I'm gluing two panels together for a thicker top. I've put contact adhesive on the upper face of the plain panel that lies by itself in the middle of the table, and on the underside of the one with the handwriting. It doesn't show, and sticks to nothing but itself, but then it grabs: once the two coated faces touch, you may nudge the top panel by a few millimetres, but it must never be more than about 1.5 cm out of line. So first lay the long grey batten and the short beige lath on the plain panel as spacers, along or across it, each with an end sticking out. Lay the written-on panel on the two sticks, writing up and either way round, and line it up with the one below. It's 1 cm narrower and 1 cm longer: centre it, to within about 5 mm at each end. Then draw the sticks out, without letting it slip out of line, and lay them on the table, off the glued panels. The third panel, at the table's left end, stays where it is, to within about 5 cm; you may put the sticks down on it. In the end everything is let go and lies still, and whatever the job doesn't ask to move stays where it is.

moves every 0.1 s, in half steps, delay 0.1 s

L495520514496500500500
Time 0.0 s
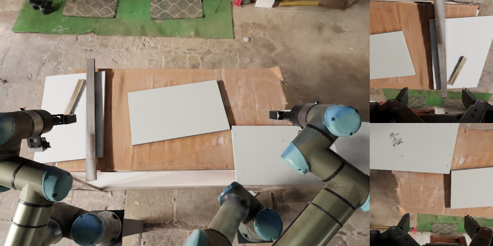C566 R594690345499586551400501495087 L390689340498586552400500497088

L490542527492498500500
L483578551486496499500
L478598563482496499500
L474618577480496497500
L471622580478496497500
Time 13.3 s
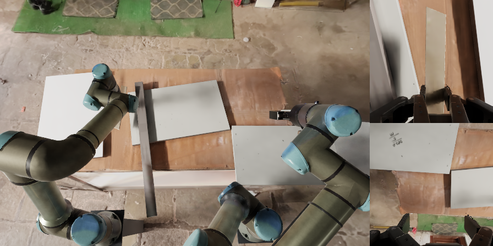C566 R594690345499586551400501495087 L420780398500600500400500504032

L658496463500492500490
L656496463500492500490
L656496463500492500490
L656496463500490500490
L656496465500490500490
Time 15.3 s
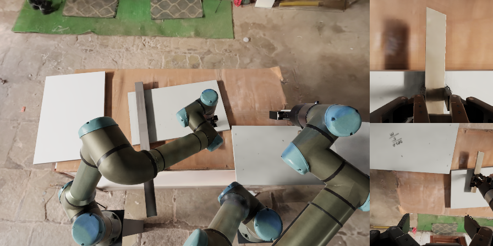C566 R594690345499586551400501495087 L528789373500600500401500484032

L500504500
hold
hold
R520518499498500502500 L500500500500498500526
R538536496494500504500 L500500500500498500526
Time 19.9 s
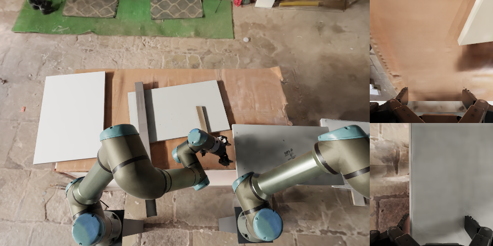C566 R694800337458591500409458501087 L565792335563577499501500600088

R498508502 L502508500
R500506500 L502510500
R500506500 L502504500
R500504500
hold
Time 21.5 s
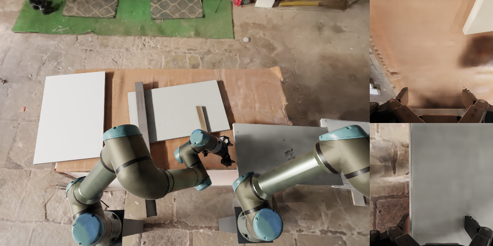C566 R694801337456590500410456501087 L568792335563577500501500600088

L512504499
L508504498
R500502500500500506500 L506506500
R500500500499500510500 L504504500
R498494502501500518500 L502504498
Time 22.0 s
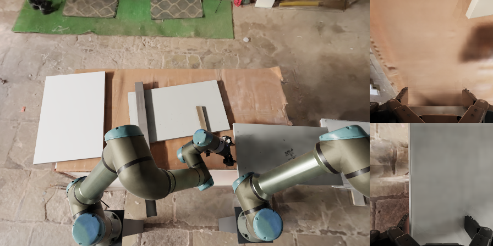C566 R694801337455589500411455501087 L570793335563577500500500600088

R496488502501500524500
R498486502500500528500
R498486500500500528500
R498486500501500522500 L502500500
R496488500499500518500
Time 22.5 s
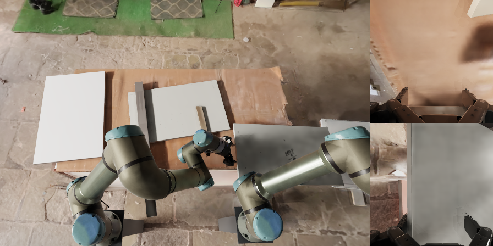C566 R694798337439579500421439500087 L570793335563578500501500600088

R496492502499500510500 L504500500
R496496502 L506498500
R496498502 L506498500
R496498502 L506496500
R494498502 L504494500
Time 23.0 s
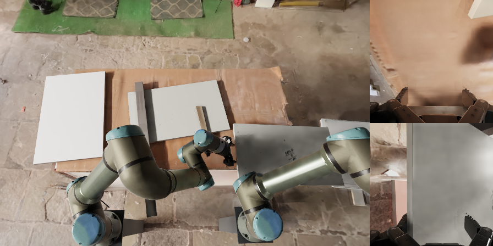C566 R694797337435576500424435501088 L570794335563578500500500600088

R494498502 L504494500
R494498502 L504494498
R494498502 L504494498
R494498502 L504494500
R494498502 L504494500
R496496502 L504492500
R496492502 L504492498
R496476502500500498500 L502482500500500496500
R498462502 L502472500
R498436502500500494500 L504458500500500492500
R498422500498500492500 L504452500501500490500
R496410500499500490500 L504448500501500488500
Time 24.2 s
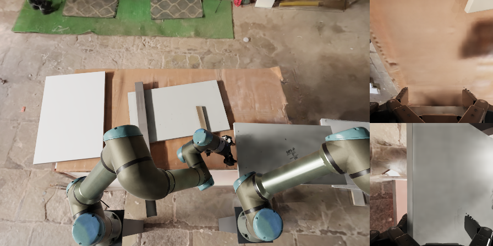C566 R694790337436577500423436501088 L570790335564576500500500600088

R494412500500500492500 L502446500501500488500
R494426502500500494500 L502454500501500490500
R496438502500500494500 L504460500500500492500
R496464502 L504474500
R496476502 L502480500
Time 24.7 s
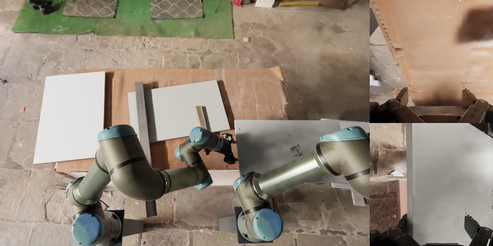C566 R694774337442581500419442501088 L571782335569572500500500600088

R496490502 L502488500
R496492502 L502490500
R496496502 L502492500
R496496502 L502492500
R496496502 L502492500
R496496502 L502492500
R496496502 L502492500
R496496502 L502492500
R496496502 L502492500
R494496502 L500492500
R486496507 L492492504
R477496511 L484492507
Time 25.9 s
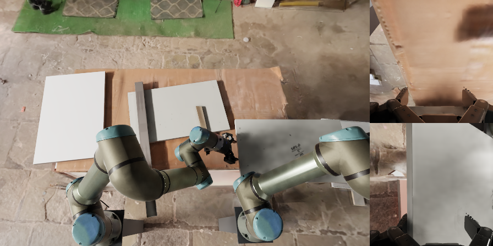C566 R694773337442581500419442501088 L570781335569572500500500600088

R461496520 L467492514
R450494525500498500500 L455492517500498498500
R428494538 L434490526
R415494545500496500500 L422488530
R395494554 L402488538500496498500
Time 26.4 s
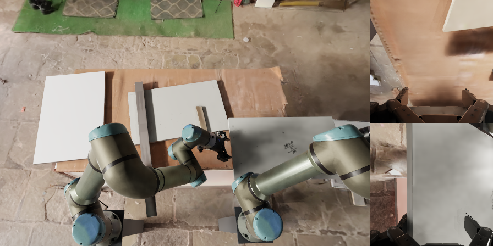C566 R684772342442581500419442500088 L560781339569572500499500600088

R384492559500496500500 L392488540
R374490563500496500500 L381488545500494498500
R370490567500494500500 L379486547
R368490566 L375486547502496498500
R366490568500496502500 L375486549
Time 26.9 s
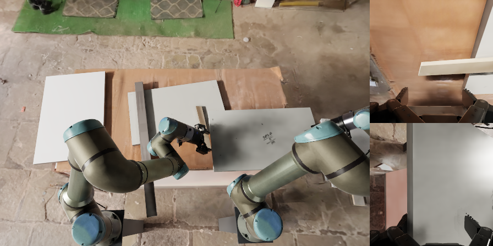C566 R655771357442582497418442497088 L532779350569572503496500600088

R366490566500496502500 L375486547500496498500
R368490566 L375486547
R366490566500496500500 L373486547500494498500
R366490566500496500500 L375488547
R366492568502494500500 L373488547500494500500
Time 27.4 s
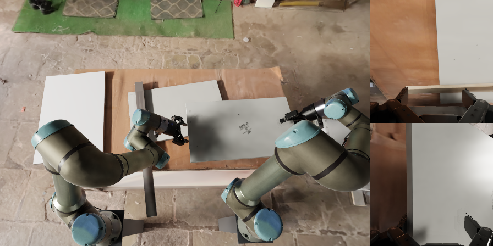C566 R628770370442581496419442495088 L506778359570572505493500600088

R366492566 L375488547
R366492566500496500500 L375490545500496498500
R366492564500496500500 L375492547
R368496566500494500500 L377492547502496498500
R366500566 L377492549
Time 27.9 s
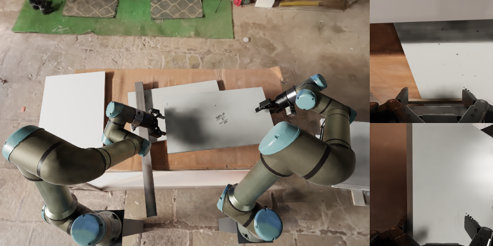C566 R596768387443582494419442491088 L474777371569572507489501599088

R366504568500496502500 L375498547502494500500
R366504566500496502500 L375498549
R370508565 L381506545500496498500
R374510563500496500500 L385508547500496498500
R386514558 L398514540
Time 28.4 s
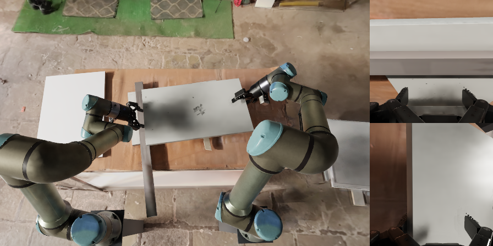C566 R567770401443582492419442489088 L446778381569572510485501599088

R395514552500496502500 L406512537
R416514539 L426514528500498498500
R430514534500496502500 L438512524
R451512523 L461510518
R463508518 L471506514
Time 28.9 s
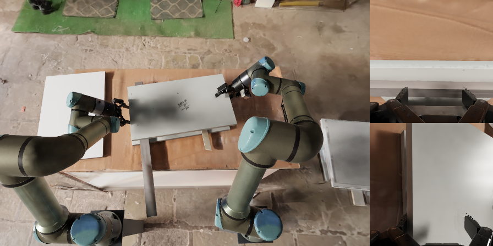C566 R550774410443581490420442487087 L428782388569572511483501599088

R479504509 L488504507
R486502505 L494502504
R492500504
R492498502
R494496502 L502496500
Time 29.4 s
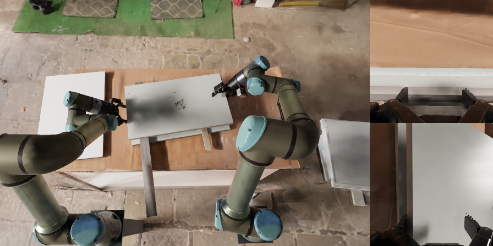C566 R548775411443581490420442487087 L426783389569572511483501599088

R494496502 L502496500
R494496502 L502496500
R494496502 L502496500
R494498502 L502496500
R494498502 L502496500
R494500500 L502498500
R494500500 L502500500
R494506500 L502506500
R492510500 L500510500
R492518500 L500514500
R492522498 L500516500
R492524498 L500520500
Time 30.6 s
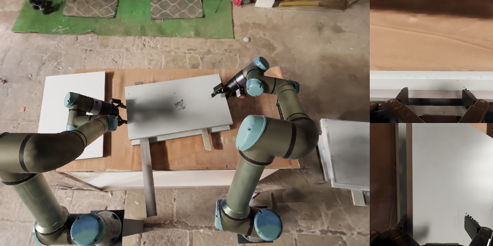C566 R547777412443581490420442487087 L426785389569572511483500599088

R490524497 L498520498
R490520499 L498518498500500500500
R492518498 L500514498
R492514498 L500512500
R494512498 L502510498
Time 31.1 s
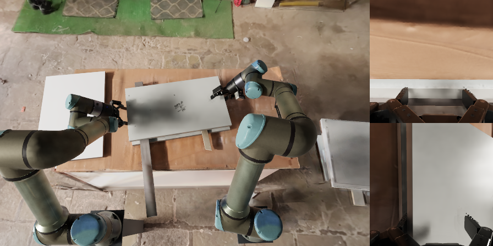C566 R547783411443581490420442487088 L425790389569572511483500599088

R494508500 L502508498
R494506500 L502506498
R494504500 L502504500
R492504500 L502502500
R494502500 L502500500
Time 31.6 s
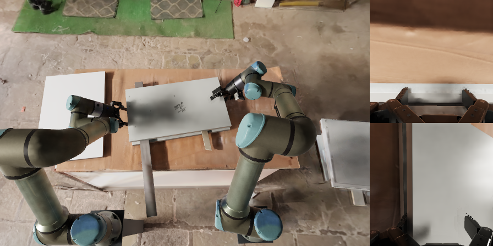C566 R547784411443581490420442487088 L425791388569572511483501599088

R494502500 L502500500
R496500498 L496498500
R500500500 L492498500
R506498500 L486498497
R512498503 L482498497
R516496503 L478496497
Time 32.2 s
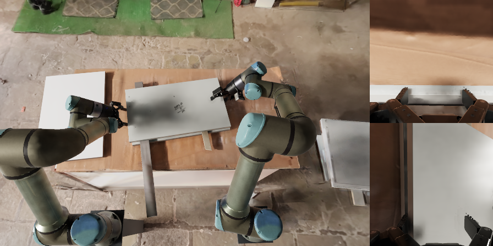C566 R548785411443581490420442487087 L423791388569572511484501599088

R516494505 L476494497
R516480505 L478478497
R514466505 L480464497
R510442503 L486440499
R508430502 L488430499
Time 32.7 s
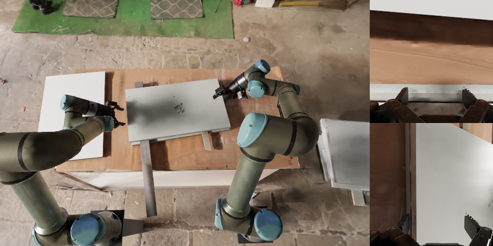C566 R551780412442581490420441487087 L419786387569572511484501599088

R504430502 L494432500
R502442500 L496444500
R500466500 L500468500
R500484500 L500486500
hold
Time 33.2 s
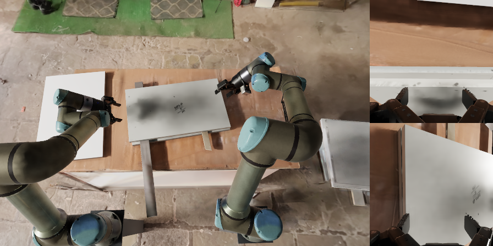C566 R551769412442581490420441487087 L418776387569572511483500599088

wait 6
R497502490502500498500 L502498502512510501500
R493502478502500494500 L506496502522518501500
R486506459503500490500 L510492507542534502500
R483506453501500486500 L514492507552542501500
R480510439501500482494 L517490511564552502500
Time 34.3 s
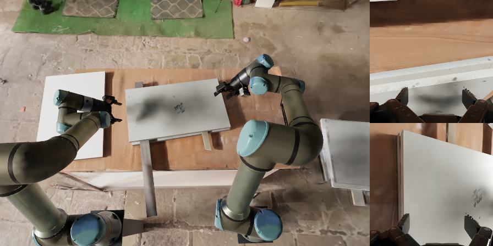C566 R549769406447584491417446486087 L420774388571569514501479598088

R478510431503500480494 L520492509566554502500
R475512420503500478491 L518492509568554502500
R473510418503500476500 L518492509566554502500
R471510414503500474494 L518492509566554502500
R471510414503500474500 L517490511566554502500
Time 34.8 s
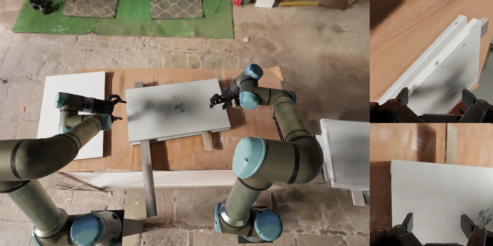C566 R544771389463593494409462485078 L424772390577562517538435566088

R471510414503500474494 L518490509566554502500
R473512414503500474500 L515490511564552502500
R473512412503500474494 L514506509552542501500
R473512414503500476500 L514518509540532500500
R473510418503500476494 L512542505520516499500
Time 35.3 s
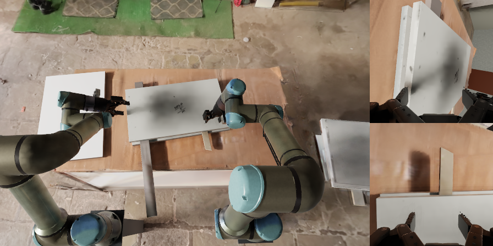C566 R538773372480598496403480484070 L427772392582555515553417518088

R474510422503500478500 L512552505510508501500
R478508433503500480495 L516546503
R481508441503500484500 L522530503
R487506453503500486500 L526512503
R488506461501500490500 L526506503
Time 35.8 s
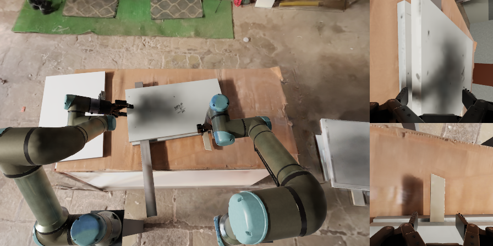C566 R533775356497600500401497483064 L432780393583555514554416509088

R493506478500500494500 L516502503
R497504490 L508504500
R500504498 L500504500
hold
hold
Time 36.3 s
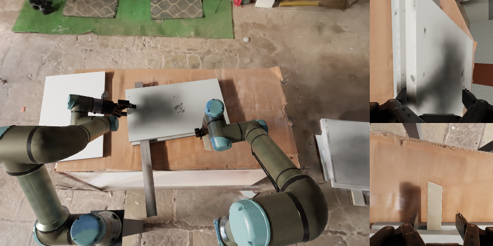C566 R532775353500600500401500483064 L434780393583555514554416509088

R500512498 L500500500
R502520498 L500496500
R502528498 L500494500
R502530498 L500492500
R500530498 L500490500
R500530498 L500488502
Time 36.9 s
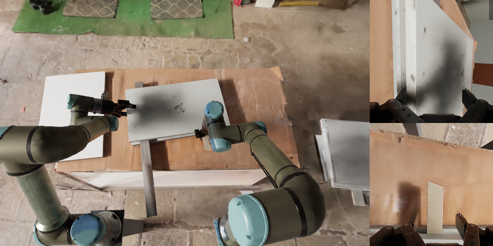C566 R532780353500600500401500483064 L434780393583555514554416509088

R500530498 L500482502
R500530498 L502478502
R500528498 L502472502
R500526498 L502470502
R500522498 L502468502
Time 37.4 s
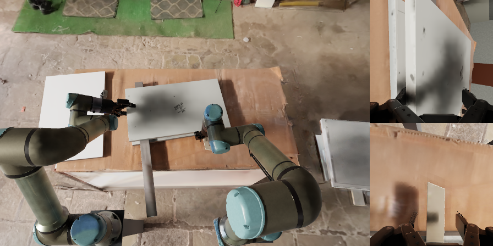C566 R532786353500600500401500483064 L434777392582555514554416510088

R500518498 L502466504
R500514498 L502470504
R500514498 L502472504
R500508498498500500460 L502478502
R500504498498500500460 L502480502
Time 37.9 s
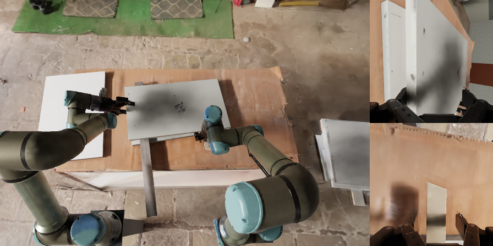C566 R532789353500600500401500483062 L434771392582555513554416510088

R500502498500500500460 L502486502
R500502500500500500460 L502490504
R500502498500500500468 L502492504
R500500498500500500468 L502492504
R500500498500500500468 L502494502
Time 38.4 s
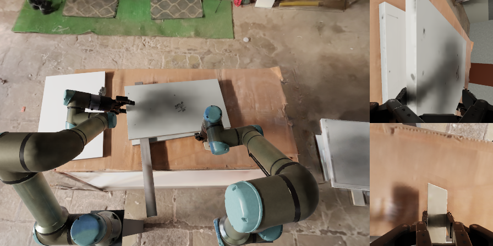C566 R532789353500600500401500483031 L434770393582555514554416509088

L502494500
L502496500
hold
hold
hold
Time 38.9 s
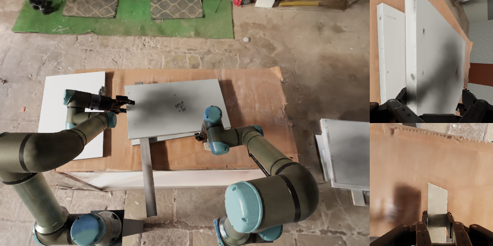C566 R532789353500600500401500483031 L434769393583555514554416509088

R483500483500512500490
R466500464500522500490
R445500441500538500490
R438498434500542500490
R428498432500550500490
R426500434500550500490
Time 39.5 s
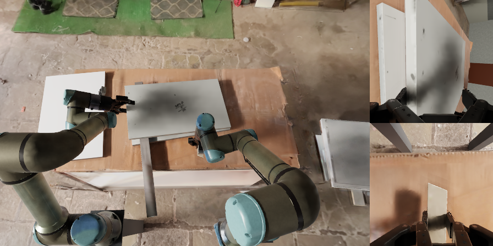C566 R521789341500600500401500510031 L434769393583555514554416509088

R423500437500554500490
R423500443500554500490
R425500454500556500490
R428502462500556500490
R434502470500556500490
